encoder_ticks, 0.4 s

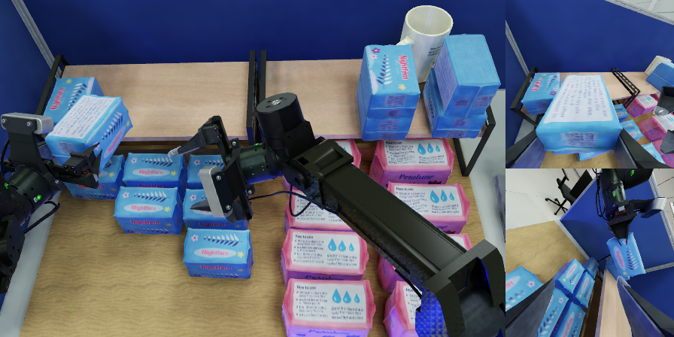R joints 36 129 115 -15 -55 -79, 396 156 225, -9 95 -29, 59 28 76, 88. L joints 16 75 57 2 32 0, 432 326 269, 91 -30 -28, -26 -95 17, 72. Camera 5 -5 859, 54 8 -83, 5 -100 -6
2461,3520,3361,1876,1424,1153,88,2229,2904,2696,2076,2414,2051,72

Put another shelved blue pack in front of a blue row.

2460,3520,3361,1880,1424,1153,88,2253,2933,2680,1814,2683,2067,31
